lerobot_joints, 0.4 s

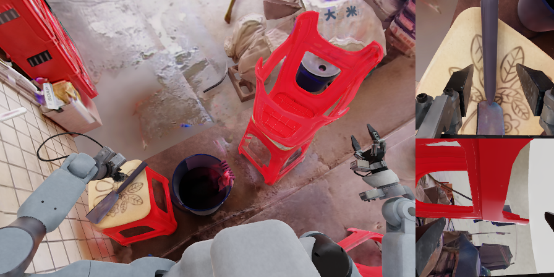R joints -130 56 99 121 -20 25 -1, 352 -527 823, 100 4 0, 0 2 100, 101. L joints 90 40 -23 -104 -80 23 32, 414 385 589, 15 -17 -97, -77 -64 0, 45. Camera 105 72 1637, 36 -7 -93, -18 -98 0
{"right_j1.pos": -130.3, "right_j2.pos": 56.2, "right_j3.pos": 99.0, "right_j4.pos": 121.1, "right_j5.pos": -20.5, "right_j6.pos": 25.5, "right_j7.pos": -1.3, "right_grip.pos": 100, "left_j1.pos": 89.7, "left_j2.pos": 39.6, "left_j3.pos": -22.5, "left_j4.pos": -104.1, "left_j5.pos": -79.5, "left_j6.pos": 23.1, "left_j7.pos": 31.9, "left_grip.pos": 44}

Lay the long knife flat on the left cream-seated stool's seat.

{"done": true}
